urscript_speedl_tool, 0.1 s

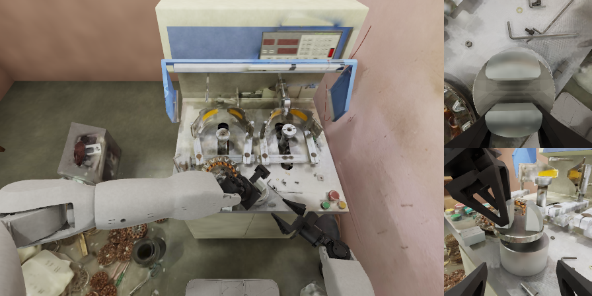R 206 763 226, -74 1 67, 67 -2 74, 64. L 108 752 280, 41 86 29, 63 -4 -78, 38. Base. Head 0 58. Camera 831, 0 85 53, 100 0 0

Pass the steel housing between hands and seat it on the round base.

speedl(in_tool([0.000, 0.000, 0.000, 0.00, 0.00, 0.00]), a=5) # right
rq_move(69) # right
speedl(in_tool([-0.002, -0.007, 0.016, -0.01, 0.05, 0.02]), a=5) # left
rq_move(255) # left
set_base([0.000, 0.000, 0.00])
set_head([0.00, 0.00])
